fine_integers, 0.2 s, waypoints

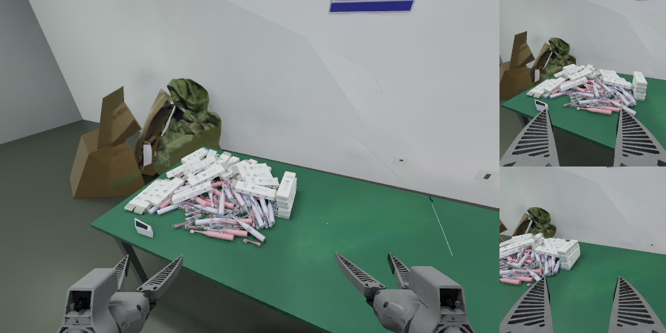R 350 -256 280, 93 1 -37, 0 -100 -2, 119. L 340 257 278, 92 -1 -38, 0 -100 1, 119. Base. Camera 53 23 733, 84 1 -54, 1 -100 0
34962,-25592,27984,-25869,89,-17550,11921,33999,25655,27797,26019,94,17404,11894,0,0,0

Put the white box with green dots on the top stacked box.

34977,-25583,27983,-25874,88,-17537,11912,34015,25650,27782,26025,96,17390,11894,944,71,-27
